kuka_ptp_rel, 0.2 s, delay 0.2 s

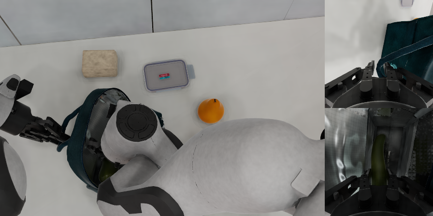R joints 22 10 24 -148 10 170 9, 340 115 85, 9 23 -97, -30 -92 -25, 37. L joints -5 19 21 -133 -43 110 15, 399 241 80, -27 -65 -71, -11 -71 70, 24. Camera 99 20 1017, 35 -4 -93, -11 -99 0

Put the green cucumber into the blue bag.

R: PTP_REL {A1 -0.14, A2 -0.03, A3 0.13, A4 -0.02, A5 -0.02, A6 -0.01, A7 0.03}
R: GRIP(0.1)
L: GRIP(24.3)
